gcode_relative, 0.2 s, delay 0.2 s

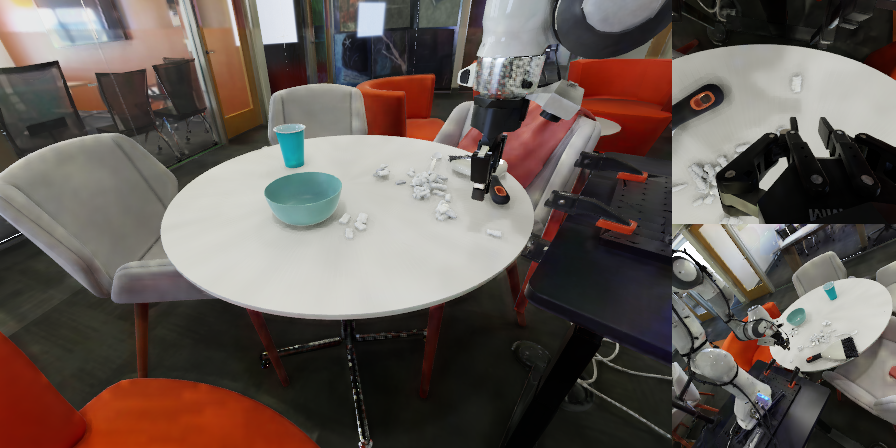R 331 81 90, -2 0 -100, -12 99 0, 30. Camera 175 616 347, 60 -59 -54, -73 -68 -6

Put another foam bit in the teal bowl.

G91 G1 X-6.6 Y-3.5 Z-6.7 A0.2 B-0.1 C0.2 S29.7
